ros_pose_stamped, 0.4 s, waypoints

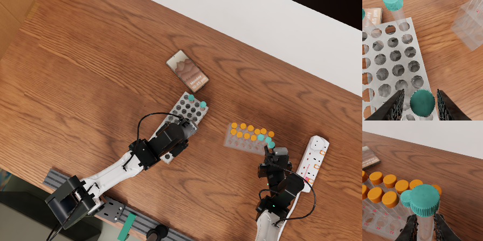R 420 -209 139, 80 46 -40, 50 -87 0, 14. L 347 70 129, 59 -27 -76, -42 -91 -1, 32. Camera 159 -11 1470, 16 8 -98, 44 -90 0
right_pose: {position: {x: 0.4201, y: -0.2091, z: 0.1394}, orientation: {x: -0.808, y: -0.214, z: -0.530, w: 0.143}}
right_gripper: {position: 0.0142}
left_pose: {position: {x: 0.3474, y: 0.0704, z: 0.1294}, orientation: {x: 0.916, y: -0.204, z: 0.339, w: 0.071}}
left_gripper: {position: 0.0323}

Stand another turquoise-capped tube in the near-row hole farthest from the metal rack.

right_pose: {position: {x: 0.4202, y: -0.2087, z: 0.1403}, orientation: {x: -0.806, y: -0.220, z: -0.530, w: 0.144}}
right_gripper: {position: 0.0383}
left_pose: {position: {x: 0.3475, y: 0.0699, z: 0.1293}, orientation: {x: 0.917, y: -0.205, z: 0.336, w: 0.070}}
left_gripper: {position: 0.0271}
